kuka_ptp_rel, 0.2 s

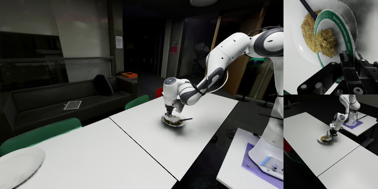R joints 8 21 12 -121 -40 134 38, 552 130 125, 12 -38 -92, -19 90 -40, 12. Camera 154 828 609, 67 -64 -38, -68 -73 3

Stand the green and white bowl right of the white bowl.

PTP_REL {A1 0.04, A2 0.00, A3 -0.05, A4 0.01, A5 0.02, A6 0.01, A7 -0.01}
GRIP(0.3)
